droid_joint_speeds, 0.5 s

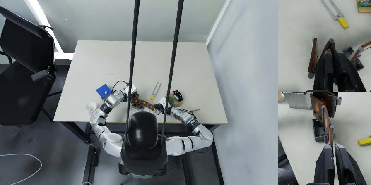R joints -29 -69 34 -21 66 19 16, 288 -78 93, 50 75 -44, 82 -58 -5, 4. L joints -62 48 -35 -1 -53 60 -18, 361 43 103, 46 -60 -66, -79 -61 0, 4. Camera -163 33 1019, 51 -1 -86, 1 -100 2

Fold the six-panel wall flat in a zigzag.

[0.18, -0.02, -0.07, -0.26, -0.06, 0.03, -0.09, 1.00, 0.07, -0.20, 0.19, -0.12, -0.20, 0.26, 0.52, 1.00]
